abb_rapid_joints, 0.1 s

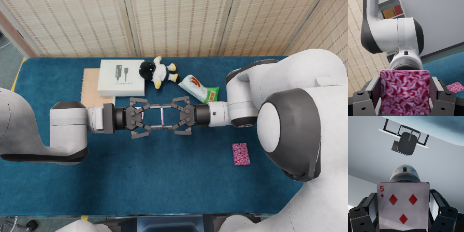R joints -5 24 2 -141 87 91 -49, 408 -11 162, 0 100 -1, -94 0 -34, 60. L joints 33 17 -31 -146 -84 97 135, 392 11 205, 0 -100 0, -94 0 -34, 53. Camera 114 -30 875, 38 -2 -92, -6 -100 0
T_ROB_R: MoveAbsJ [-4.6,23.5,2.4,-141.0,87.4,90.7,-49.2], vmax, fine, tool0;
T_ROB_R: g_MoveTo 59.6;
T_ROB_L: MoveAbsJ [33.3,16.9,-31.1,-146.4,-83.8,96.8,135.4], vmax, fine, tool0;
T_ROB_L: g_MoveTo 53.1;

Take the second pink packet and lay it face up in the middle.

T_ROB_R: g_MoveTo 44.6;
T_ROB_L: g_MoveTo 43.2;
